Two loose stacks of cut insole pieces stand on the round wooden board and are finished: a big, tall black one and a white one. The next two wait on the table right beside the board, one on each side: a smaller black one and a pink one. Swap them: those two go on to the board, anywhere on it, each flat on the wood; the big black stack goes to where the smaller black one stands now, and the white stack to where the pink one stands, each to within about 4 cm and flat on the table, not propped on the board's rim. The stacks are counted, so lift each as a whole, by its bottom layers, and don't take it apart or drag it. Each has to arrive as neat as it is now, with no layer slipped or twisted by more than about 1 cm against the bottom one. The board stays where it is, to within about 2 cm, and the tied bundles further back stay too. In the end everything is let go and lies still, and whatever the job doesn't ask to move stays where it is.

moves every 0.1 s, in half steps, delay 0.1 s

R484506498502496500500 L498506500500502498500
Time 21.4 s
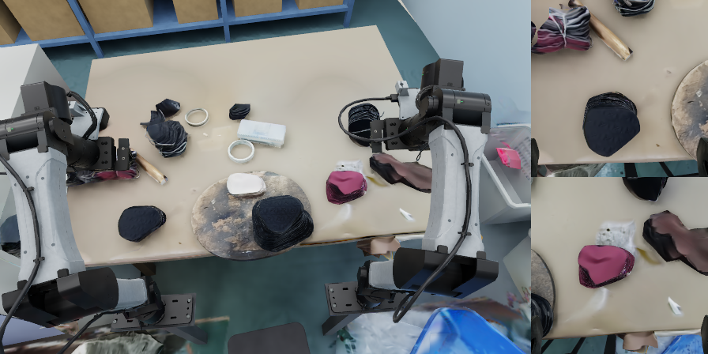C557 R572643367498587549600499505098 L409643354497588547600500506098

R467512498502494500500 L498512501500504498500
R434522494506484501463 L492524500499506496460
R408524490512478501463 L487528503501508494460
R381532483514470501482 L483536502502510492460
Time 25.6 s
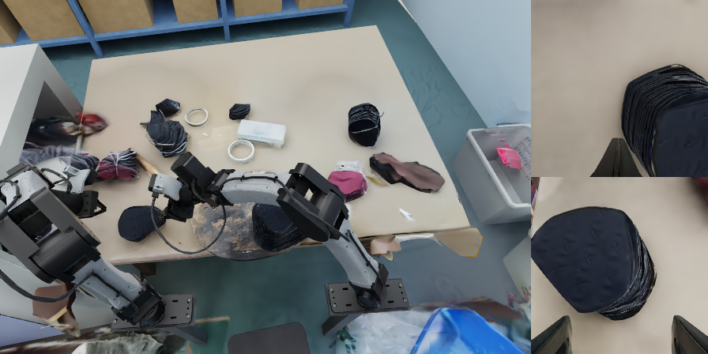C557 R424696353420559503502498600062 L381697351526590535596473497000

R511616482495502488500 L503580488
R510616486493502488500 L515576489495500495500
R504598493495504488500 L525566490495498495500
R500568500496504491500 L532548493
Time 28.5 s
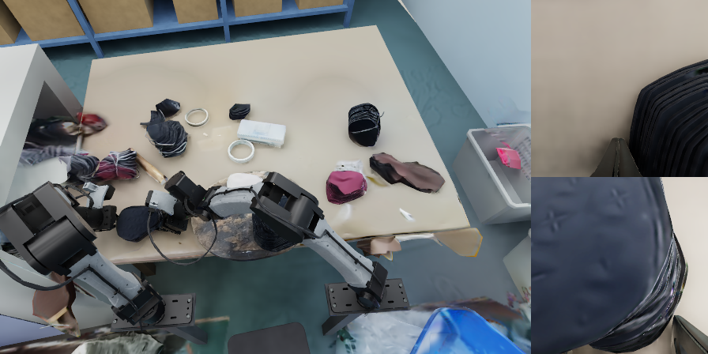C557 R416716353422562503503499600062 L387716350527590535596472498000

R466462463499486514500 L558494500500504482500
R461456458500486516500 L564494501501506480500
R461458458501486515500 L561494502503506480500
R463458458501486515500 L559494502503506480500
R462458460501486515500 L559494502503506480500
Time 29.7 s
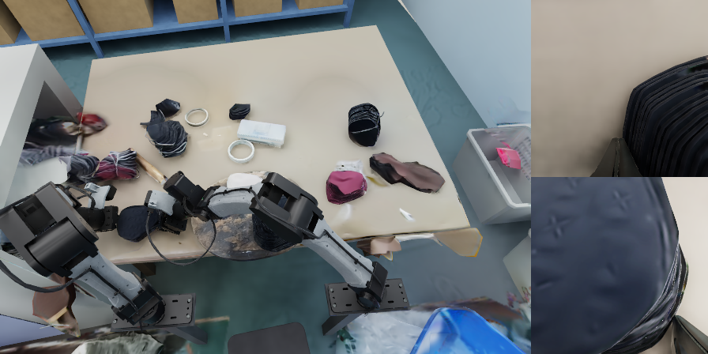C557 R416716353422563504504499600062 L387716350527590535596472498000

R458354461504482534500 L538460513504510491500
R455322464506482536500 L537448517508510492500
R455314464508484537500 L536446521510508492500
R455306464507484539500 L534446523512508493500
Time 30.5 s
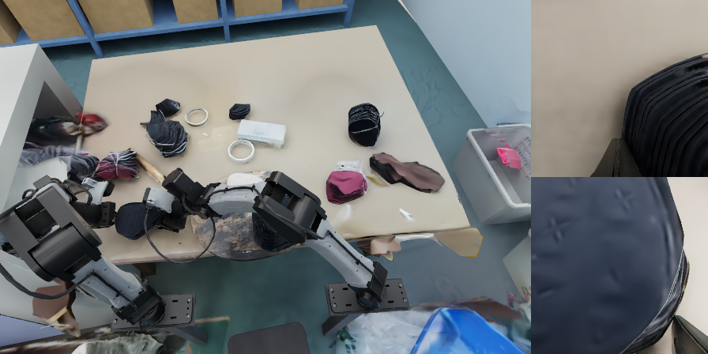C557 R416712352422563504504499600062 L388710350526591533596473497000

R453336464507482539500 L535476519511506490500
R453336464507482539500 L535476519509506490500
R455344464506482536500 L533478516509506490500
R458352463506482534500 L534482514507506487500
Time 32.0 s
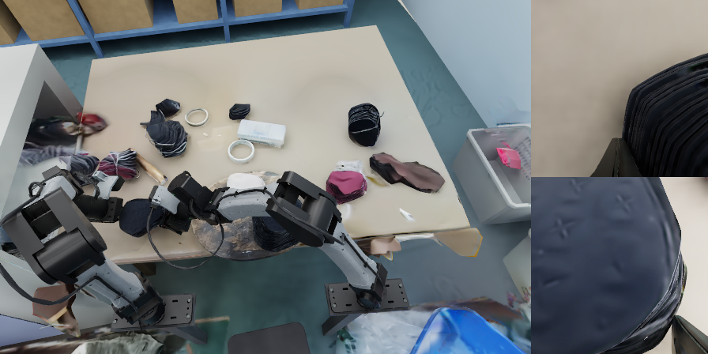C557 R424705350422561516520499598062 L396706352531591529595474482000

R580406482496556524500 L639474505501550486500
R584416485498560526500 L644482502501552486500
R585424488498562526500 L645488496499552485500
R584432492498564526500 L647490497497550485500
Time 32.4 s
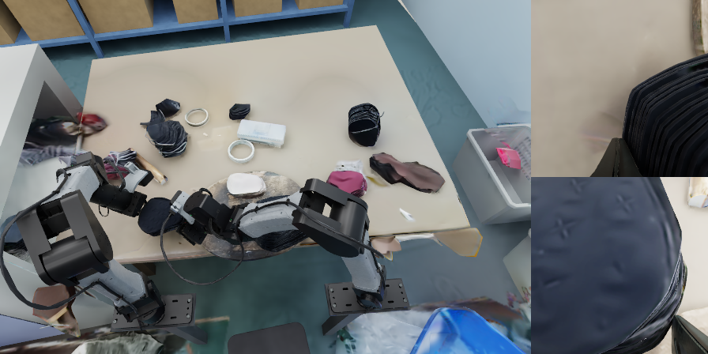C557 R440702345430561537546499589062 L414703355537591519586474456000

R586436494498566526500 L645492494496550485500
R585440496498564526500 L646494492494548484500
R587444498498564526500 L648496491490548483500
R576452500500558527500 L637506488488544483500
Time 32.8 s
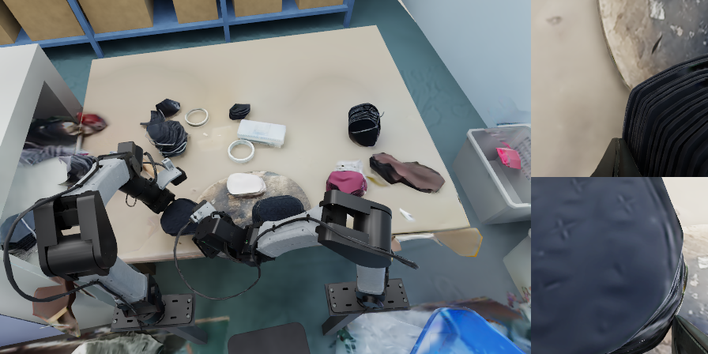C557 R456702340443561555569500572062 L433703356540591508570475433000

R565460503500552527500 L625510485489538485500
R552478506503544523500 L607520483489532485500
R543492510504540519500 L598526485491528486500
R530498513504530515500 L579530478489522485500
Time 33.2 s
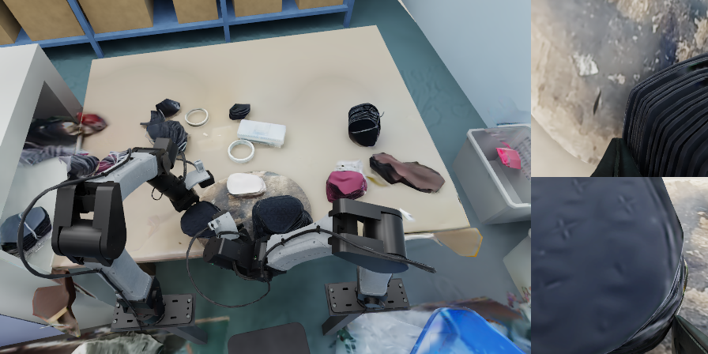C557 R467705336455562565583501556062 L448706357541591497554473420000

R521506515503524513500 L566530473487516485500
R510510517503516511500 L551528469487510487500
R504510517504510509500 L542530463485508486500
R501508515504506509500 L535530457482506488500
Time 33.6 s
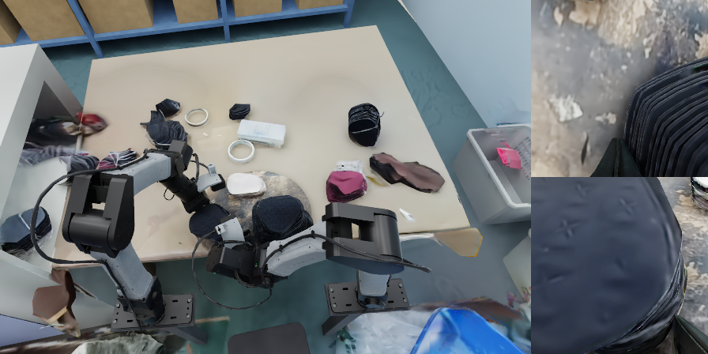C557 R470709335460561569587502549062 L454711358541591495548474416000

R500506516504506507500 L533530457482504488500
R500498516502506507500 L533524457482504488500
R500490516502506507500 L532524452481504487500
R499484514502504509500 L530524452480504489500
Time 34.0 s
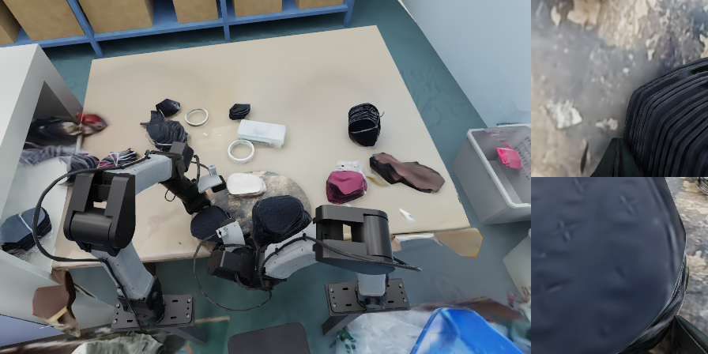C557 R470712335461561569587501549062 L454712358541591495547474416000

R499482514504504509500 L530524452480504489500
R499482514504504509500 L530524452480504489500
R498482516502504509500 L528524451480504489500
R498482516502506509500 L528524451480504489500
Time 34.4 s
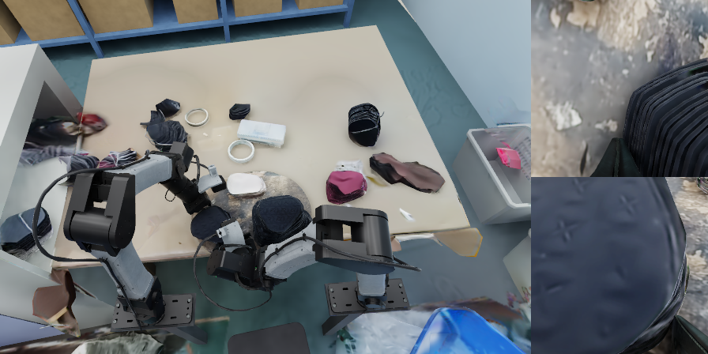C557 R470712335460561569587502549062 L454712358542591495547473416000

R498482516502504509500 L528524451480504489500
R496488516502504509500 L528528451480504489500
R497492514502504509500 L528534451480504491500
R496492516502504509500 L528534451480504491500
R497492514502504509500 L528534451480504491500
R497492514500504508500 L528534451480504491500
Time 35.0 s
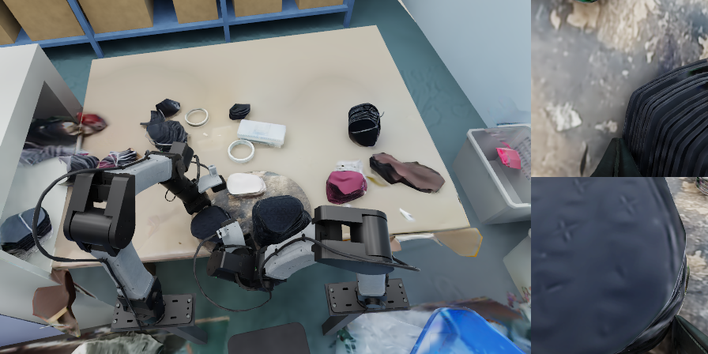C557 R470712335460560570588502548062 L454712358542591495547474416000

R497492514500504508500 L526534451480504491500
R497492514500504508500 L526534451480504491500
R497492514500504508500 L527534449480504491500
R497492514500504508500 L527534449478504490500
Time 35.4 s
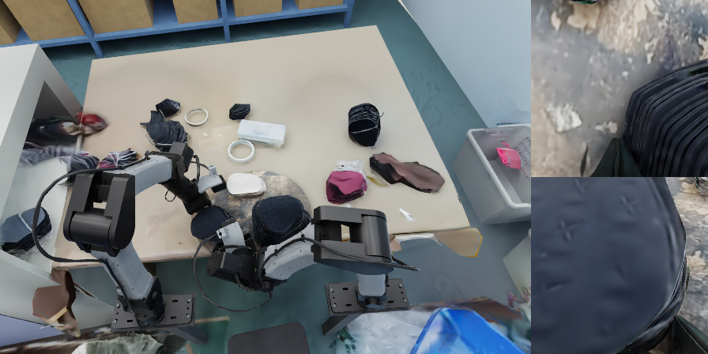C557 R470712335461559570588501548062 L455712358542590496547474416000

R497492514500504508500 L527534449477504492500
R497492514500504508500 L526534451477504492500
R494484509497504505500 L513520470484508496500
R491478504495506503500 L498508491491512502500
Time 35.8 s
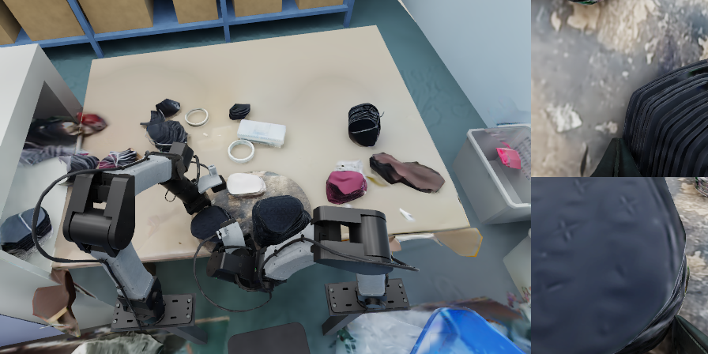C557 R470713335461559570588501548062 L455712358543590496547474416000

R495476497493504504500 L490508508497508505500
R498476491492500508500 L481510520502504509500
R504468484495500513500 L474504529502500509500
R508458477495500513500 L473498537502500509500
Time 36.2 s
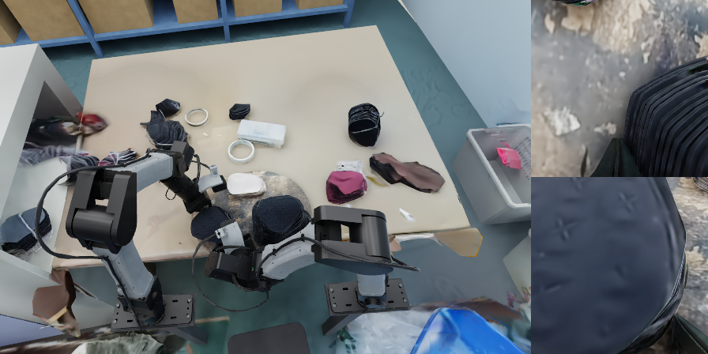C557 R471713334463562569588500547062 L455712358542590492544472415000

R509446473497502514500 L469486542504500509500
R512442476497502512500 L469474542504500507500
R506424483499502512500 L473450537506498508500
R500402492501502515500 L475434533508498508500
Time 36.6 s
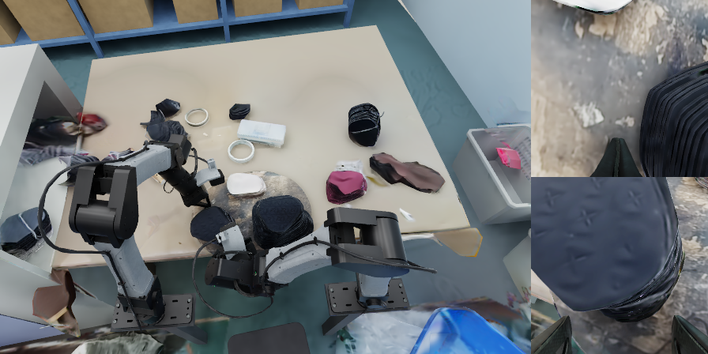C557 R472708329462563567587501549062 L453709362542590491544471415000

R492380492499494514500 L481414528510490509500
R492372492495488511500 L485394527512484509500
R512376503489460510460 L505404503515462514540
R530384513482436508460 L527426482517442516540
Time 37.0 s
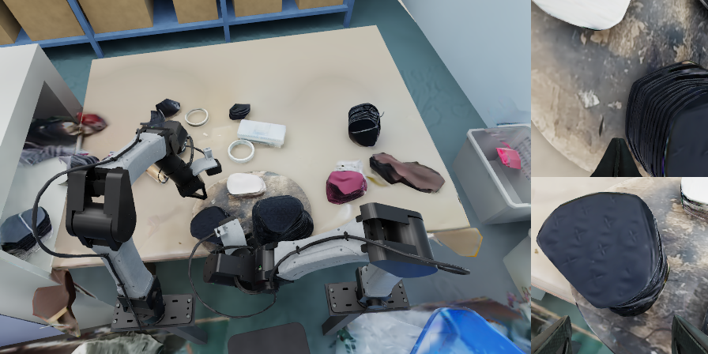C557 R473694327458564564585504552052 L452697363541591492547471417009

R567414539482412508460 L555462443516422518540
R590458546484396506477 L572492417514406518540
R599490559489390503493 L578502406513398513534
R590492563491386504500 L577500412518392511514
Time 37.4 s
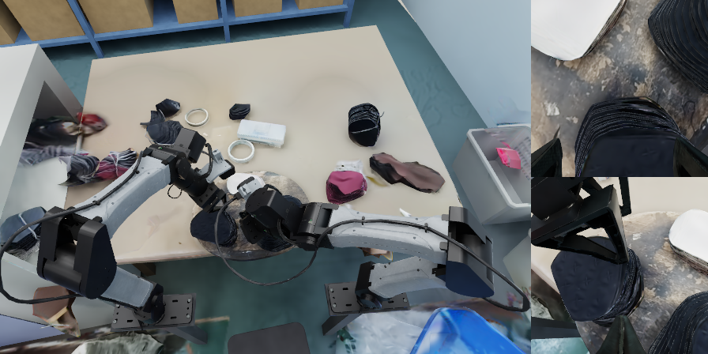C557 R485678341439566543568516572000 L466690352537592514568484429075

R590498571489392503500 L583494419520394509500
R579482591493398511500 L588490425523398506500
R569494591494412515500 L580492435523412508500
R563514587497426514500 L576490449521424507500
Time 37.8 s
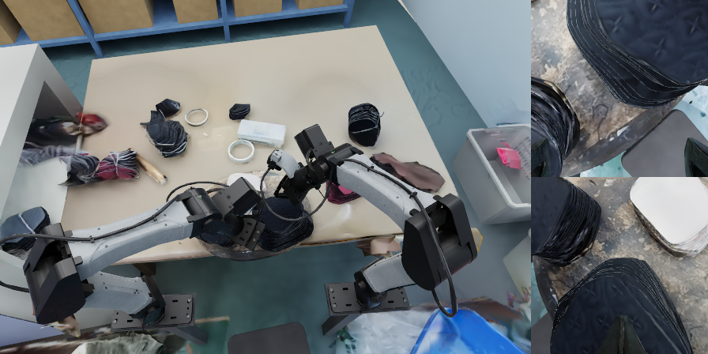C557 R506685358439579503542529586000 L486691330524593528588492453083

R545522562497448512500 L560484473519446505500
R531522549498468510500 L548482487518466502500
R512502528503482511500 L525480508517478498500
R502490517507490514500 L514482518517484498500
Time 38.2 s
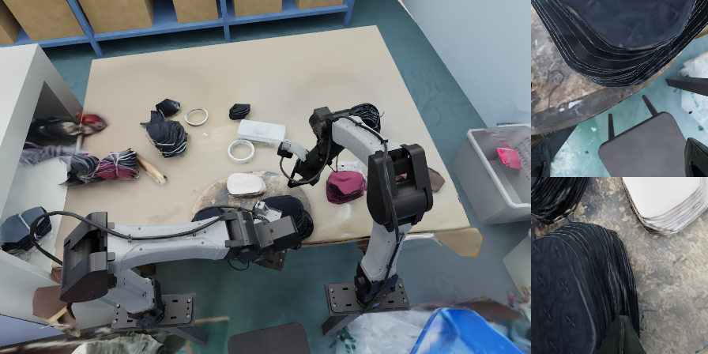C557 R515692368442579480522539589000 L496692319511594532595499470083

R501482506507494512500 L505482524517488498500
R501482504503498511500 L505482524515490497500
R501482504502500511500 L505484524515492497500
R501484504502500511500 L505484524515492499500
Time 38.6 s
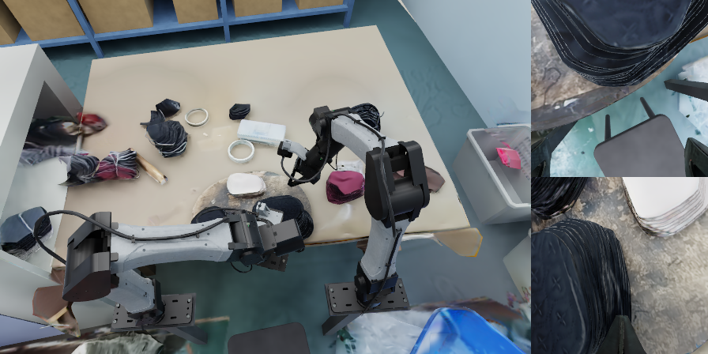C557 R515692369442579479518538591000 L497691319511594534596499473083

R499486504502500511500 L503486521513494499500
R498490501501500506500 L503490515510496500500
R498492500 L498496508506498501500
R498496500 L501498504
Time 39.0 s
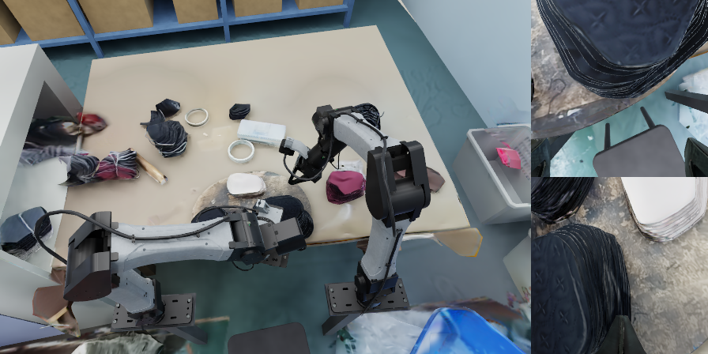C557 R515691369439576479517538591000 L497690322510592539597500476083

hold
hold
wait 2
R503524503 L500524500
R507548504 L500548500
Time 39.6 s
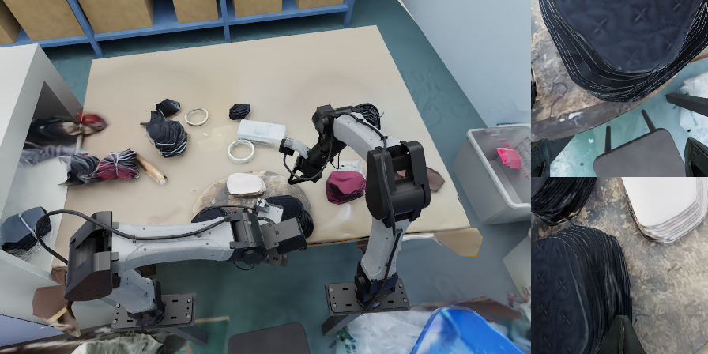C557 R515690369438576479516538591000 L497690322510591540597500476083

R511582498 L494584501499502504500
R514612483488500497500 L478614499497502512500
R511614470484500496500 L473612502495502513500
R507602463486500497500 L474598504495504511500
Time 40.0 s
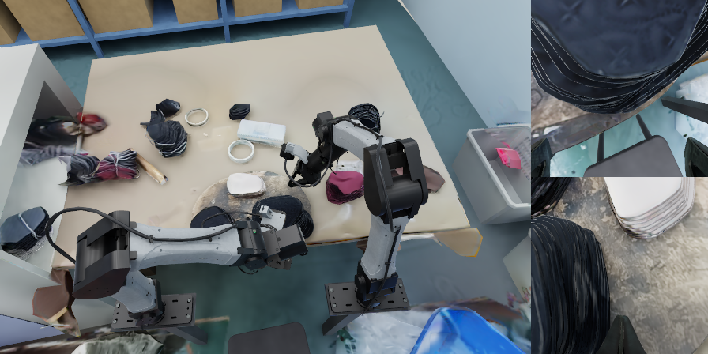C557 R516701371438576482517536592000 L500701323512591541597498476083

R501572455490500498500 L479568509496504507500
R496554448490500498500 L478552515496502507500
R496544458492500498500 L485530513497500505500
R493534471 L490518508
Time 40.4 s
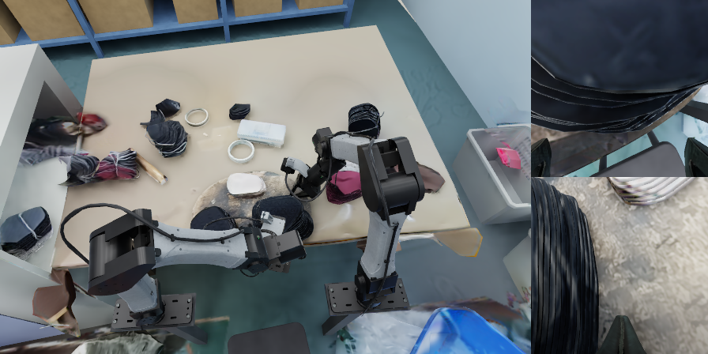C557 R516711368438576481517537591000 L500709325511591541597499475083

R493522480 L491514504
R495518480494500499500 L491510504
R495518476492500498500 L493508502
R495518476492500498500 L493508502
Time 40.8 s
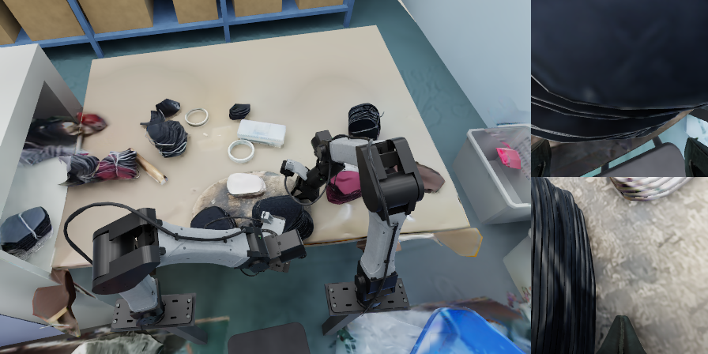C557 R516713367438576482517536592000 L499711325510591540597500475083

R495516476492500498500 L493508502
R495516476492500498500 L493508502
R499516477493500496500 L494508501
R502516482493498494500 L494506499
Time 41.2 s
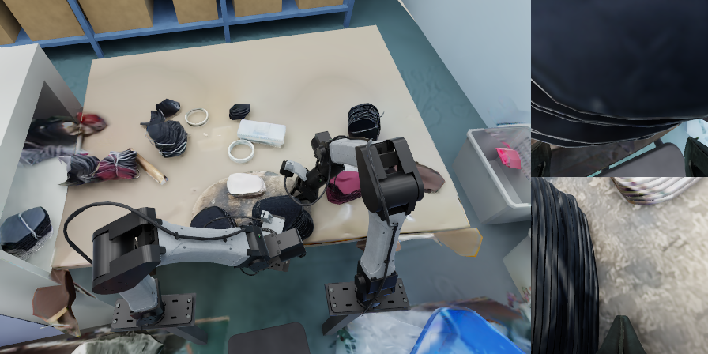C557 R515713367436574481516537591000 L499711325510591540597500475083

R506516485496498493500 L496506499
R507516489498498491500 L496506499
R506516491498498491500 L494506499
R508516492498498491500 L494504499
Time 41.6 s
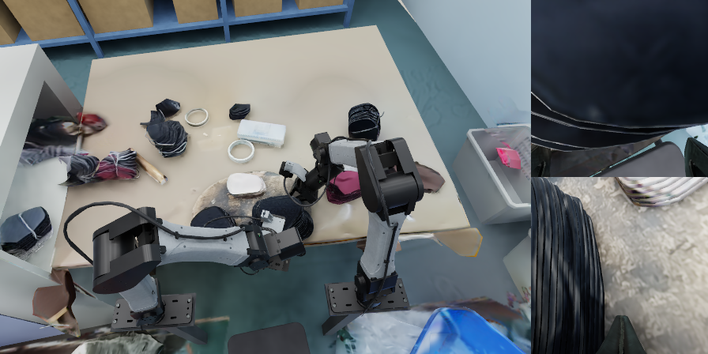C557 R514713366435574481516538591000 L499711326510591539597500475083

R508516492498498491500 L494504499
R508516492498498491500
R508516492498498491500
R507502498500500490500 L505498512502500499500
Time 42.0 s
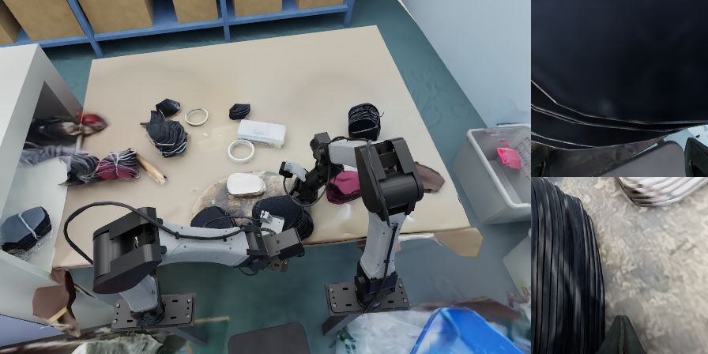C557 R514713366435574481516538591000 L498712325510592539597501475083

R505490503502502490500 L512496526
R504488493502502492500 L511492531506500499500
R502484484501502496500 L515486532509498498500
R494482476497500503500 L520472538514496495500
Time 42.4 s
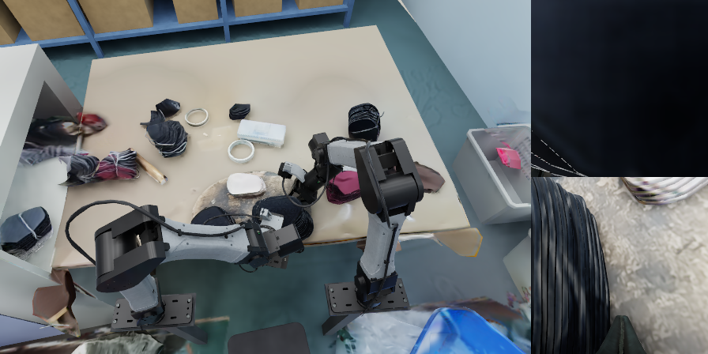C557 R514713365437575480517539591000 L498712328509591539597501475083

R484478471494498509500 L523462551520492493500
R477478466489496512500 L525454558525488490500
R475480457487494513500 L525448566528484486500
R477480459487496513500 L523448565528484486500
